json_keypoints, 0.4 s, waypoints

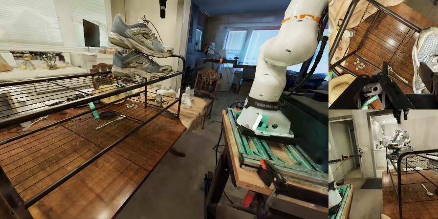R 492 -7 578, -2 -14 -99, -30 94 -13, 52. Camera 257 665 437, 26 -87 -41, -95 -31 7
{"arm": {"points": [495.1, 9.8, 696.9, 503.3, -40.8, 582.6, 481.7, 26.8, 573.5]}}

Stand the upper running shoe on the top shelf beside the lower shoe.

{"arm": {"points": [553.2, 117.1, 716.1, 585.1, 83.5, 599.9, 544.8, 141.7, 593.7]}}
